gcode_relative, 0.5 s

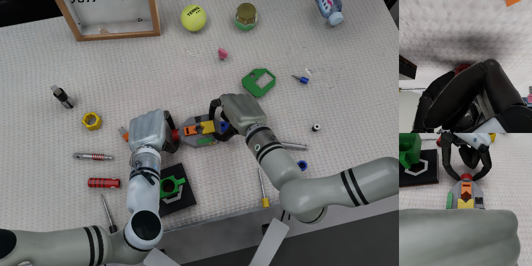R 408 -33 31, 2 73 -69, 100 -1 2, 29, tips -16 96 111, -32 121 134, -29 87 77, -41 86 60, -60 81 54. L 411 61 15, 0 -70 -71, 100 -1 1, 28, tips 17 94 112, 42 117 138, 36 84 80, 49 85 63, 64 81 53. Camera 154 62 770, 31 -8 -95, -22 -98 0

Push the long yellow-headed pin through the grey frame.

T1 G91 G1 X-0.6 Y-0.5 Z13.1 A0.0 B0.0 C0.0 S41.0
T1 M100 (thumb) -0.6 -1.2 1.8
T1 M100 (index) -0.2 2.8 0.7
T2 G91 G1 X0.0 Y0.0 Z0.0 A0.0 B0.0 C0.0 S0.0
